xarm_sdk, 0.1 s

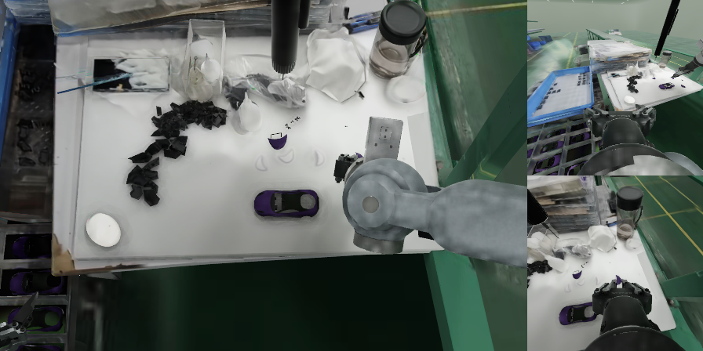R 517 -152 17, 48 -7 -87, -15 -99 -1, 15. L 305 346 139, 78 -21 -59, -26 -97 0, 102. Camera 155 3 991, 33 0 -94, 0 -100 0
right.set_servo_cartesian([516.5, -151.5, 16.5, -179.6, -29.0, -9.0])
right.set_gripper_position(127)
left.set_servo_cartesian([304.8, 345.8, 139.5, -179.8, -53.9, -15.3])
left.set_gripper_position(850)

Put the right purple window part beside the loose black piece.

right.set_servo_cartesian([516.4, -152.4, 13.3, -180.0, -29.0, -8.8])
right.set_gripper_position(231)
